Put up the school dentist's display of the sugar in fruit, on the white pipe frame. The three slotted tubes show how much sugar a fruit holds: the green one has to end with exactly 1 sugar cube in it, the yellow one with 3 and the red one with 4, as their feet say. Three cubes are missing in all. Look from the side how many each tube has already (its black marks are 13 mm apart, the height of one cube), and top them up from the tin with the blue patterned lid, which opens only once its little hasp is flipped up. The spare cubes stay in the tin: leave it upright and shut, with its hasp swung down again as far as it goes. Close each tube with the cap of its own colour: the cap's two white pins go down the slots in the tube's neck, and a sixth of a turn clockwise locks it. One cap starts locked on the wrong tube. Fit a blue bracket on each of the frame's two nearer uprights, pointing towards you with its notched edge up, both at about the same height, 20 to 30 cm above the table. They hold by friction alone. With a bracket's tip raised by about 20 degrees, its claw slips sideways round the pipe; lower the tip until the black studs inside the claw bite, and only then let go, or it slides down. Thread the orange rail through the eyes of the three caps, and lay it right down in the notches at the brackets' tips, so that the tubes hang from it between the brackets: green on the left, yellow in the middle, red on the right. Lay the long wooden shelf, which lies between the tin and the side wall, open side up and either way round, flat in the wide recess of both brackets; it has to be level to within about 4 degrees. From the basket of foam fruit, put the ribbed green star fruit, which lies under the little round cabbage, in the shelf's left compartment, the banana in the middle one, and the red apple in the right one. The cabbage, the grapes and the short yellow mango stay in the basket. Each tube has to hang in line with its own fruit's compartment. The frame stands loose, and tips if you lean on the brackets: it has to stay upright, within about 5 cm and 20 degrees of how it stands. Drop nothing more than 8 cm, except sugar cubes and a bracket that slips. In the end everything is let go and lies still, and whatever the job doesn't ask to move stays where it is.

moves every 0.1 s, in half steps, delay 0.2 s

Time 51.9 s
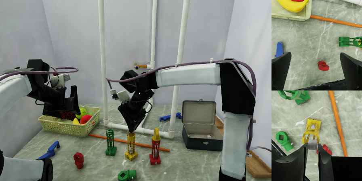C521 R496595385461588526556500583015 L431580391523567571597479487089

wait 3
R500500496
R500502492
R499504488
R499506486
R502504490
R502498496
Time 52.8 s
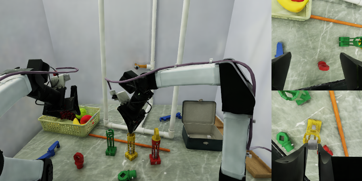C521 R495596384461588526556501583015 L431580391523567571597479487089

R504494500
R504494500
R504494500
R504494500
R502492500
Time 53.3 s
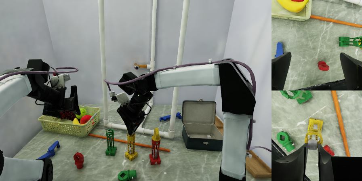C521 R495597383462589526556500583015 L431580391523567571597479487089

R502492500
R502492500
R502492500
R500494500
hold
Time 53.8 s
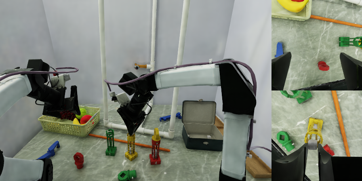C521 R496596383461588526556500583015 L431580391523567571597479487089

hold
hold
R500502500500500500516
R500500500500500500516
R500500500500500500514
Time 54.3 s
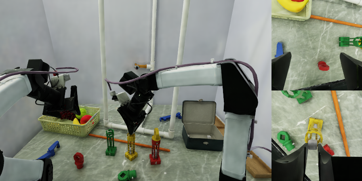C521 R496596383461588526556500583015 L431580391523567571597479487089

hold
hold
hold
hold
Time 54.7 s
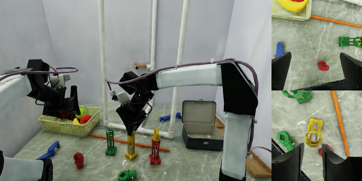C521 R496596383461588526556500583030 L431580391523567571597479487089

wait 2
R502502500
R504502498498500498500
R510492496496498496500
R514480491496498494500
R526454491497494488500
R534426492499492486500
R554420501503488484500
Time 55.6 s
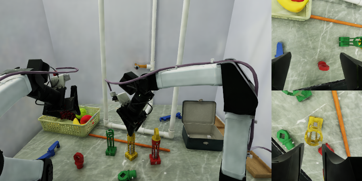C521 R497595382463590525556500583030 L431580391523567571597479487089

R578434508505486480500
R597454511505486476500
R605466513507484478500
R601470515509480482500
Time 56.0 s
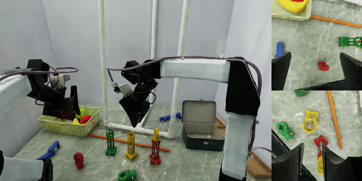C521 R504584383466591526554496584030 L431580391523567571597479487089

R597476515509476484500
R603494513507474484500
R603508509505470482500
R600518507505468482500
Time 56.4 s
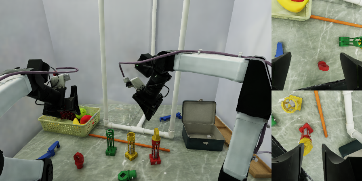C521 R518579387469590531549487586030 L431580391523567571597479487089

R594518507505466486500
R588518508505464488500
R585518510506462490500
R552514507504468494500
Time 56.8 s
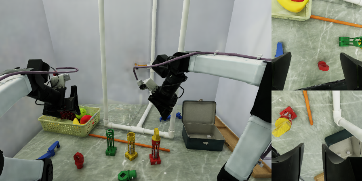C521 R535581390474591532540480589030 L431580391523567571597479487089

R549516510504466496500
R551520514504466496500
R567526519506466494500
R551520516506472496500
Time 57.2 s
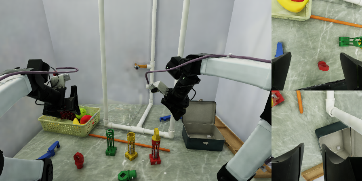C521 R545582391474591533531476592030 L431580391523567571597479487089

R545520516506470498500
R547522520506470498500
R561530525506470496500
R549524522504476498500
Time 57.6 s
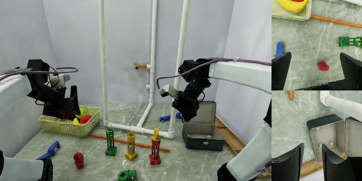C521 R558586394476591534521471593030 L431580391523567571597479487089

R543526524504474498500
R543526528504476498500
R558534531502480496500
R547534526500482496500
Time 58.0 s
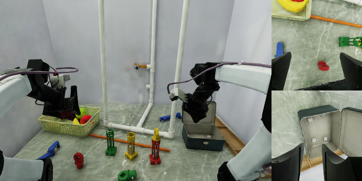C521 R567588397478591535516468593030 L431580391523567571597479487089

R544540530496482496500
R546546532496484498500
R558550537494490498500
R548544532494490498500
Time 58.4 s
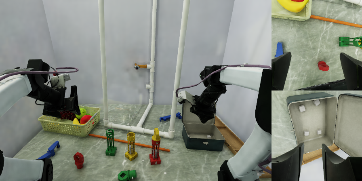C521 R579592401482591537512465593030 L431580391523567571597479487089

R544546534494492498500
R542544534494494498500
R546544536494498498500
R542542532492498500500
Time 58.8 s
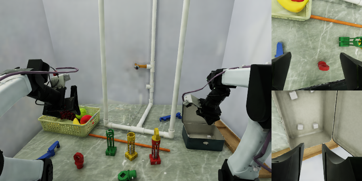C521 R588598406485592535512466593030 L431580391523567571597479487089

R536534530494498500500
R529524529494498500500
R525516527496498498500
R521512525
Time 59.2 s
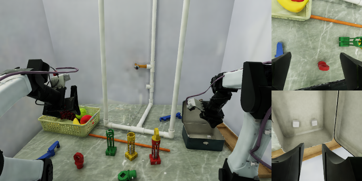C521 R595604409487594532514470594030 L431580391523567571597479487089

R519512519496498500500
R517514517496500500500
R515512515
R513512515496500502500
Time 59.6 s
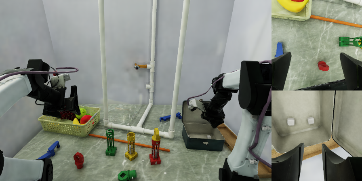C521 R597605411488594532514470594030 L431580391523567571597479487089

R513514513494500502500
R513514513494500502500
R508510510494498502500
R504508508
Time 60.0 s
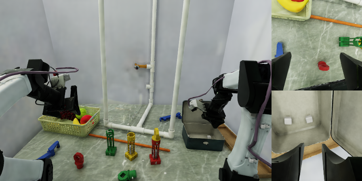C521 R599607412489594531516471594030 L431580391523567571597479487089

R502504508
R502506506
R502506506
R500508502496498504500
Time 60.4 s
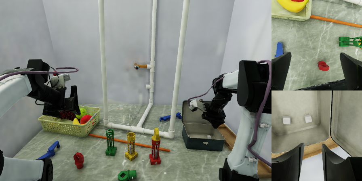C521 R600607413490594531516471594030 L431580391523567571597479487089

R498506496
R494504494
R494502496
R492500498
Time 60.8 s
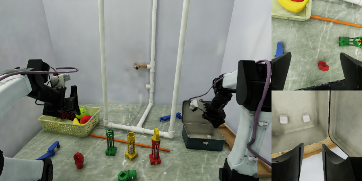C521 R601607413490595530515472595030 L431580391523567571597479487089

R494500498
hold
hold
hold
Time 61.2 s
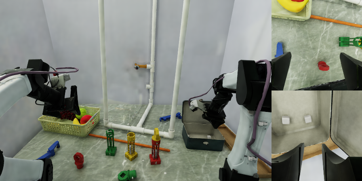C521 R600608413488595529515473595030 L431580391523567571597479487089

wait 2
R500508502
R500518502
R500544504
R498564506
R498564504
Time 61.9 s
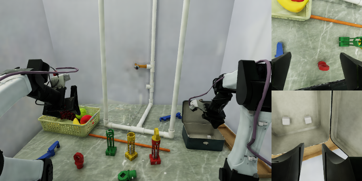C521 R600608414488595530515472595030 L431580391523567571597479487089

R498560508
R499548514
R497546512
R494542508
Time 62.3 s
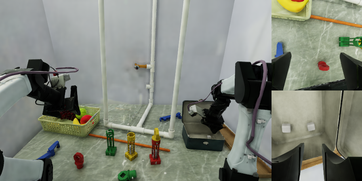C521 R600616414487595529515473595030 L431580391523567571597479487089

R494536506
R496532506
R496532502
R494534500
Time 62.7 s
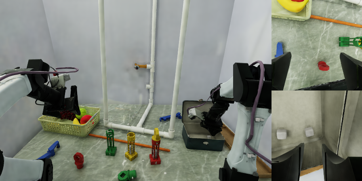C521 R600621415487595530515472595030 L431580391523567571597479487089

R494528498
R494526498
R492528498
R492526496
